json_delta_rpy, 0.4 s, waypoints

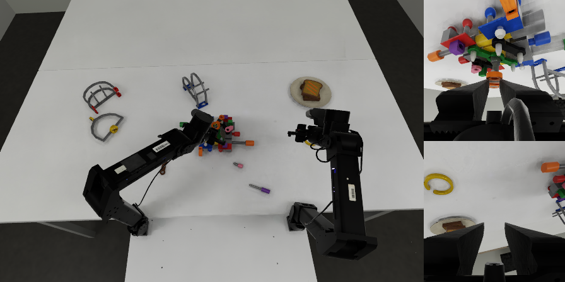R 271 -307 160, 64 17 -75, 1 98 22, 29. L 321 13 112, 62 -39 -68, 53 85 -1, 16. Camera -170 9 908, 49 0 -87, -3 -100 -2

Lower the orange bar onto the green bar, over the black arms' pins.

{"right": {"position": {"x": 0.1, "y": 0.0, "z": 0.1}, "rotation": {"roll": 0.0, "pitch": -0.1, "yaw": 0.0}}, "left": {"position": {"x": 6.6, "y": 0.4, "z": 4.1}, "rotation": {"roll": -1.6, "pitch": -3.2, "yaw": -2.5}, "grip": 0.00}}
